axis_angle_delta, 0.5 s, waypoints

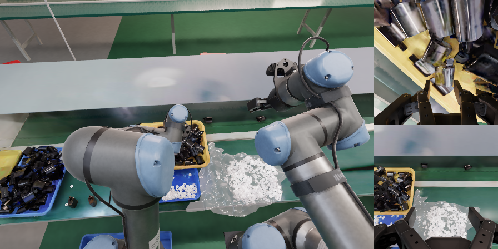R 372 -304 413, 49 2 -87, 3 -100 -1, 87. L 576 58 73, 44 22 -87, -78 58 -25, 43. Camera -89 -11 908, 64 -3 -77, -6 -100 -1

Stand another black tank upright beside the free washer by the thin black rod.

right gripper: 8.8
left position: -0.1 0.1 -2.0; rotation: -0.75 -0.65 -0.08 0.6; gripper: 4.3
